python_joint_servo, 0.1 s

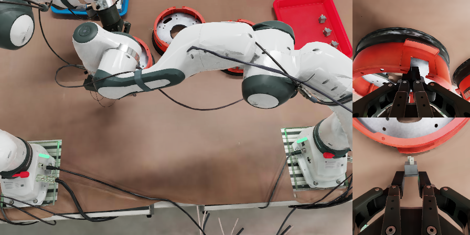R joints 71 56 2 -61 -1 116 89, 225 216 75, -2 0 -100, -28 -96 0, 24. L joints -35 33 7 -107 -32 117 -38, 434 181 48, -44 -21 -87, 49 -87 -4, 0. Camera -249 8 1085, 34 -2 -94, -7 -100 0
right.servo_j([1.241, 0.973, 0.035, -1.063, -0.012, 2.022, 1.559])
right.gripper.move(0.024)
left.servo_j([-0.603, 0.570, 0.125, -1.863, -0.561, 2.037, -0.664])
left.gripper.move(0.000)

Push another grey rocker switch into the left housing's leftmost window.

right.servo_j([1.240, 1.014, 0.029, -1.016, -0.027, 2.018, 1.565])
right.gripper.move(0.000)
left.servo_j([-0.594, 0.628, 0.108, -1.853, -0.599, 2.094, -0.627])
